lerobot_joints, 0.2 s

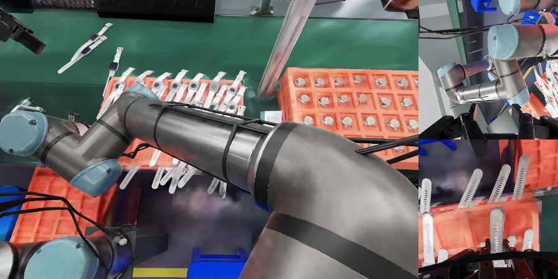R joints 148 -62 91 -129 -106 67, 319 301 99, 32 -2 -95, 17 98 4, 21. L joints 97 -81 71 -18 -137 90, 342 289 467, -50 -80 -33, 48 6 -88, 59. Camera 75 -5 710, 39 1 -92, 1 -100 -1
{"right_j1.pos": 147.5, "right_j2.pos": -61.7, "right_j3.pos": 91.1, "right_j4.pos": -128.6, "right_j5.pos": -106.4, "right_j6.pos": 66.6, "right_grip.pos": 24, "left_j1.pos": 97.4, "left_j2.pos": -81.0, "left_j3.pos": 71.1, "left_j4.pos": -18.4, "left_j5.pos": -136.6, "left_j6.pos": 90.5, "left_grip.pos": 67}

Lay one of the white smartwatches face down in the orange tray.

{"right_j1.pos": 147.4, "right_j2.pos": -61.9, "right_j3.pos": 90.2, "right_j4.pos": -125.0, "right_j5.pos": -106.7, "right_j6.pos": 66.4, "right_grip.pos": 0, "left_j1.pos": 97.4, "left_j2.pos": -81.0, "left_j3.pos": 71.1, "left_j4.pos": -18.4, "left_j5.pos": -136.6, "left_j6.pos": 90.5, "left_grip.pos": 67}
